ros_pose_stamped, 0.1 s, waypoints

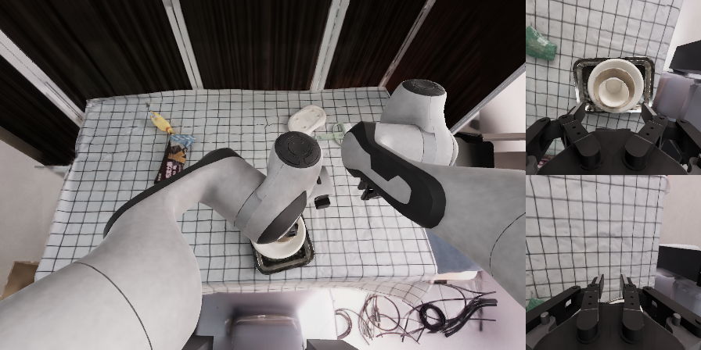R 491 -282 183, -21 0 -98, -98 -5 21, 28. L 420 -56 196, 0 0 -100, -97 -22 0, 85. Camera 226 -11 854, 41 1 -91, 2 -100 0
right_pose: {position: {x: 0.4906, y: -0.2822, z: 0.1833}, orientation: {x: 0.719, y: -0.687, z: -0.075, w: 0.074}}
right_gripper: {position: 0.0275}
left_pose: {position: {x: 0.4202, y: -0.0560, z: 0.1962}, orientation: {x: -0.782, y: 0.623, z: 0.001, w: 0.001}}
left_gripper: {position: 0.0849}

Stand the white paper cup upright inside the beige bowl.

finished: true
